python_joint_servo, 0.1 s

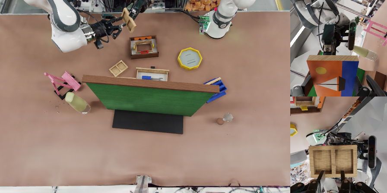R joints 23 -10 8 -147 79 95 61, 192 -103 323, -58 79 -21, -80 -50 34, 31. L joints -78 14 -21 -135 113 95 -83, 162 -71 294, 86 -50 5, -16 -36 -92, 75. Camera 870 30 1042, -34 -1 -94, 0 100 -2
right.servo_j([0.406, -0.172, 0.137, -2.571, 1.374, 1.661, 1.072])
right.gripper.move(0.031)
left.servo_j([-1.364, 0.245, -0.368, -2.360, 1.964, 1.666, -1.442])
left.gripper.move(0.075)

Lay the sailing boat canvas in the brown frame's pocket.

right.servo_j([0.415, -0.167, 0.146, -2.574, 1.389, 1.673, 1.060])
left.gripper.move(0.035)
